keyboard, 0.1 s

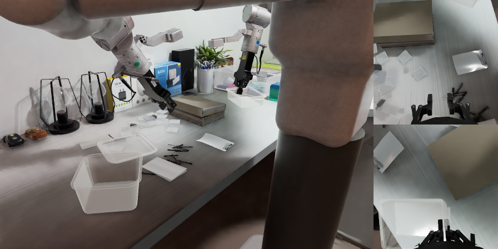R 183 258 908, -21 95 -21, -29 14 95, 3. L -58 244 711, 41 82 40, 70 1 -71, 27. Camera 361, 0 39 92, 100 0 0

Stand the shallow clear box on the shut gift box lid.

R> a16 f1 w13 x3
